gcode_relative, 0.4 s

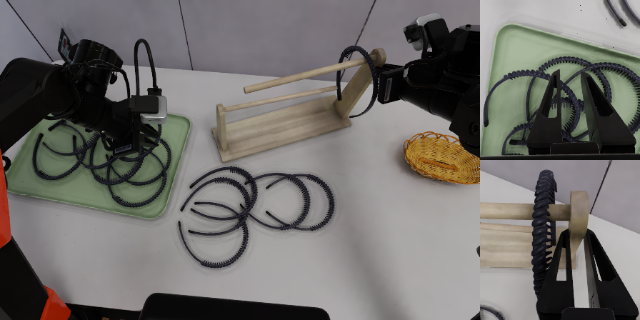R 501 -218 216, 78 36 -51, 42 -91 0, 11. L 365 204 112, 21 -41 -89, -97 -20 -14, 17. Camera 67 -3 657, 44 5 -89, 11 -99 0

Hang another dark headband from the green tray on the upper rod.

T1 G91 G1 X0.0 Y0.0 Z0.0 A0.0 B0.0 C0.0 S0.0
T2 G91 G1 X-4.9 Y113.8 Z-5.7 A8.1 B3.1 C-4.3 S17.0
